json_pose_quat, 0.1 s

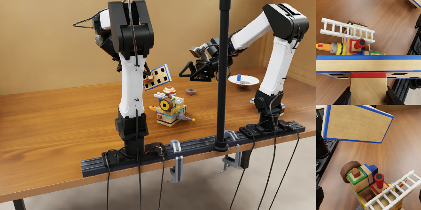R 233 -29 179, -6 96 -27, 99 2 -13, 95. L 220 148 211, 5 -72 -70, -71 -52 48, 31. Camera -722 420 517, 87 -30 -40, -33 -95 -1
{"right": {"position": [0.233, -0.029, 0.179], "rotation": [0.468, -0.585, -0.540, -0.383], "gripper": 0.095}, "left": {"position": [0.220, 0.148, 0.211], "rotation": [0.351, 0.854, -0.344, 0.169], "gripper": 0.031}}

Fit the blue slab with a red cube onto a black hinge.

{"right": {"position": [0.230, -0.023, 0.184], "rotation": [0.431, -0.519, -0.596, -0.435], "gripper": 0.096}, "left": {"rotation": [0.350, 0.854, -0.344, 0.169], "gripper": 0.000}}
